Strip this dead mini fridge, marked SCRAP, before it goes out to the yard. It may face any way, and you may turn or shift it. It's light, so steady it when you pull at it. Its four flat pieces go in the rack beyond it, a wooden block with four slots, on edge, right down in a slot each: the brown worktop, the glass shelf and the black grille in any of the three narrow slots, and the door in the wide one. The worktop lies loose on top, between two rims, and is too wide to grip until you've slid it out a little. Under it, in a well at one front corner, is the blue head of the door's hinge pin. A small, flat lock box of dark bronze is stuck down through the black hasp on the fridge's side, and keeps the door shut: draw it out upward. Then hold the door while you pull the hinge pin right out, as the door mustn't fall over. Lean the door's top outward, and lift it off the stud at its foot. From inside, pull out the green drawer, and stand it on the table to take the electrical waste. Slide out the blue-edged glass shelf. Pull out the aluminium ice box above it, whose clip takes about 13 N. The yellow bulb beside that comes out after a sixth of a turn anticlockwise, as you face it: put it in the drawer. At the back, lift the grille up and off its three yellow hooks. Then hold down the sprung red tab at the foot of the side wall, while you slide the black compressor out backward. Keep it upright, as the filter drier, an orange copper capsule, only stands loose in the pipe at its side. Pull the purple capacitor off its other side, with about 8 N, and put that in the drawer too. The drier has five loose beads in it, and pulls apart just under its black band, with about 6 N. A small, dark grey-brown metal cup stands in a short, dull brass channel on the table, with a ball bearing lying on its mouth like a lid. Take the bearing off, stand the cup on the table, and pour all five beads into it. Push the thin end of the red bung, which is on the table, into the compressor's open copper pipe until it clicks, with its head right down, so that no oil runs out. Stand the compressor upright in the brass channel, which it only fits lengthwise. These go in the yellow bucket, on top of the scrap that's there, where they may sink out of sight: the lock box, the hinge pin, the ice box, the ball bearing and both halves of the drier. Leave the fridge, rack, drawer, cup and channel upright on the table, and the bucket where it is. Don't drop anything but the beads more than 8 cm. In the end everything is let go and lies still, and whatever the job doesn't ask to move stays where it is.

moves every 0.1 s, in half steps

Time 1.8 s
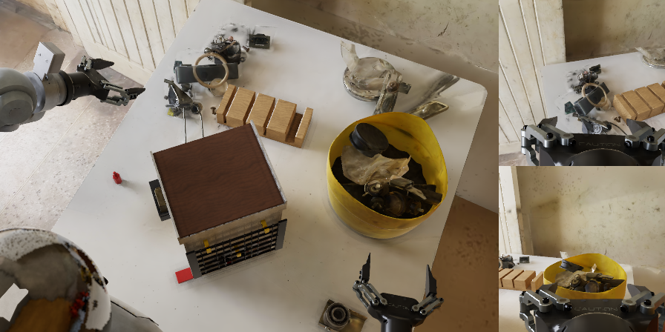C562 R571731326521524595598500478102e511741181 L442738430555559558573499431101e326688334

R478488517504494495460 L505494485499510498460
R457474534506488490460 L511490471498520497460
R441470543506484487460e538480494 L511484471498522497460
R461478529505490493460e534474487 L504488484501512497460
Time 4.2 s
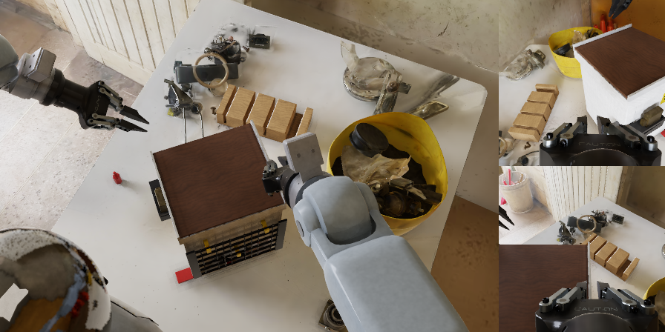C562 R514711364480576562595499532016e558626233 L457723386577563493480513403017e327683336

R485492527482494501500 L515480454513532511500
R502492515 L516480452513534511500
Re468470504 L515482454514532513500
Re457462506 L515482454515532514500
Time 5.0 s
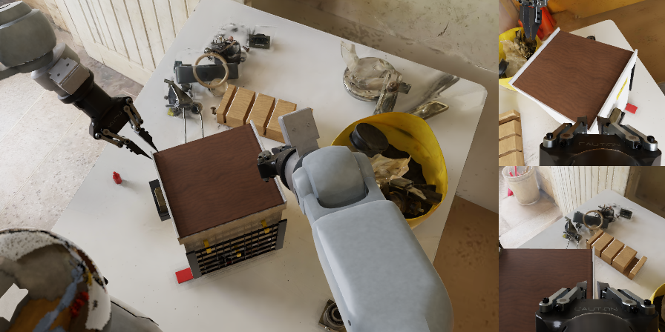C562 R513710366478578558594501534016e547614241 L463717367553581475435520427017e340661349

R507500500 L513484458513530518500
R506502499 L514482460513530518500
R504500500 L512484461512530521500
Re471480505 L512484461512528521500
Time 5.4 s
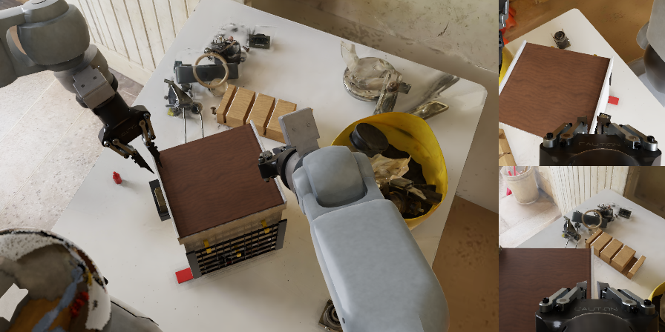C562 R513710366478579558594501534016e544612241 L465714358535590472418514444017e351647353

Re466476505 L509488479507516512500
R507500500 L508490482506514510500e539448496
R504500500 L506492478505516513500e549440493
L506490478506516515500
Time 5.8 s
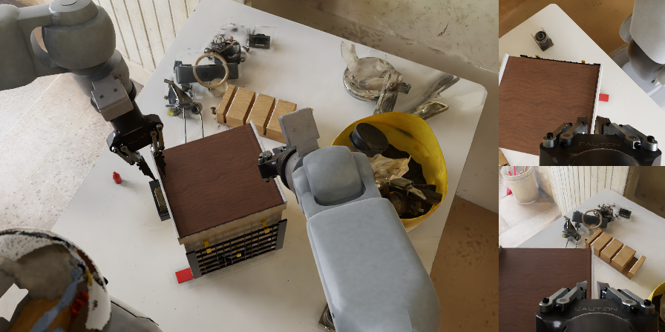C562 R513710366479579558594501534016e540610242 L466712353523594473411509455017e361637353

Re480488505 L503496489503508510500
Re475486505 L504494491504508507500
R506500499 L502494487502510508500e531462485
R504500500 L505492485502510508500e535454480
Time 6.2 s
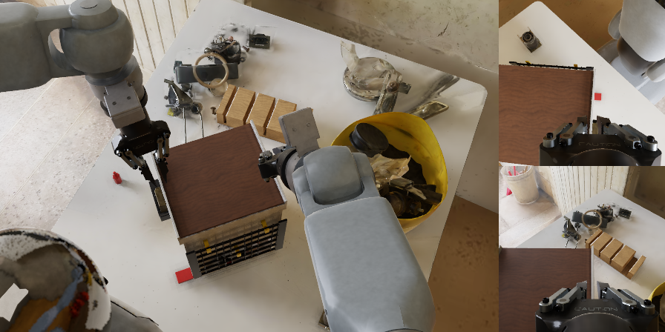C562 R513710366479579558594501534016e537608243 L467711350515595474408504461017e367630352

L504494491504508507500
L503496489504508507500
Re482490505 L503494489502508508500
Re484490504 L503496494502506503500e521474484
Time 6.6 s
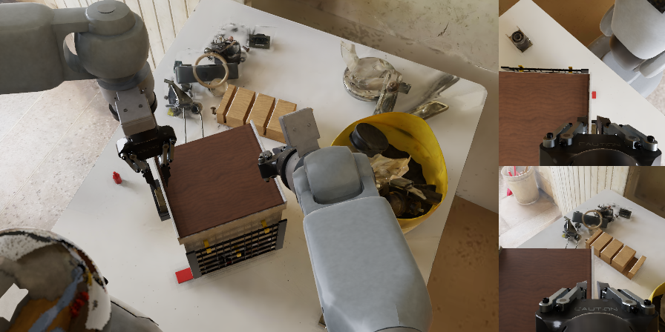C562 R513710366478579558594501534016e536607243 L468710348509596475406500467017e373625351

Le510482485
hold
hold
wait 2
R503520501 L500520500
